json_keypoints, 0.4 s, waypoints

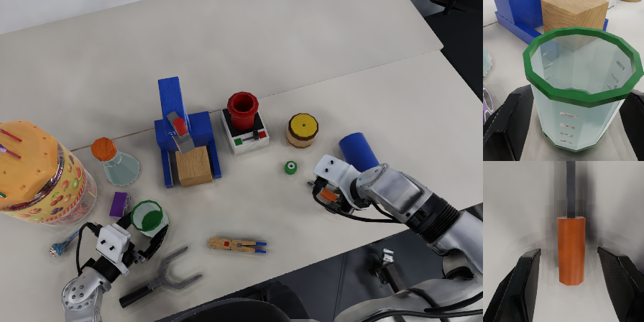R 210 -274 14, 21 15 -97, 54 -84 -1, 44. L 293 100 32, 58 -78 -25, -80 -60 0, 60. Camera 90 -20 680, 37 -14 -92, -35 -94 0
{"right": {"points": [184.1, -291.2, 130.0, 192.6, -247.0, 14.3, 227.0, -300.4, 13.8]}, "left": {"points": [223.8, 193.3, 62.2, 261.1, 76.2, 32.4, 325.1, 123.9, 32.2]}}

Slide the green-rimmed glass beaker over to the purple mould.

{"right": {"points": [184.3, -291.0, 129.5, 192.5, -246.0, 14.0, 227.3, -299.9, 13.3]}, "left": {"points": [224.2, 190.6, 61.7, 252.3, 67.1, 32.0, 333.5, 126.6, 31.6]}}
